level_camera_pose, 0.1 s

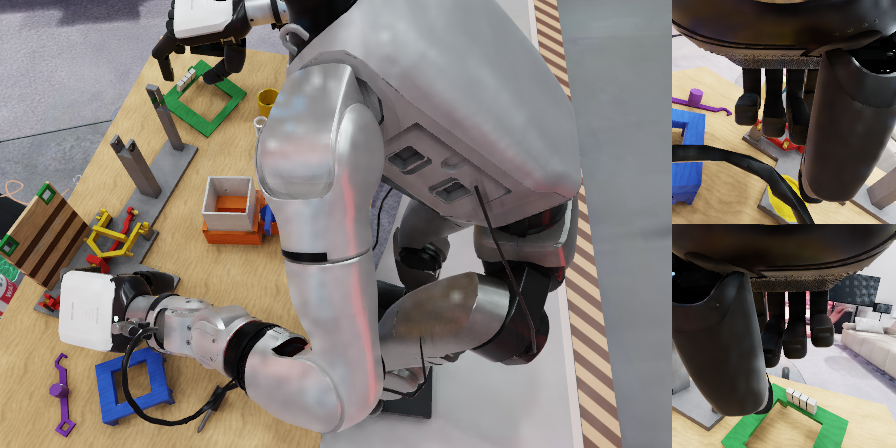R -242 597 620, -32 94 -9, -93 -34 -16, 47, tips 6 83 206, -10 180 199, -14 79 131, -32 79 122, -51 87 115. L -294 640 272, 2 59 80, 99 12 -12, 67, tips -51 -75 189, -71 -195 182, -50 -79 119, -66 -78 108, -83 -83 96. Camera 879, 0 87 49, 100 0 0
R439649405468594491407466484047t500500500i500500500m500500500r500500500l500500500 L427660318502559580599512488067t500500500i500500500m500500500r500500500l500500500

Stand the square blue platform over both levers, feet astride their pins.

R439649405468594491407466484053i500499500 L428658312496558581599513496060i500501500
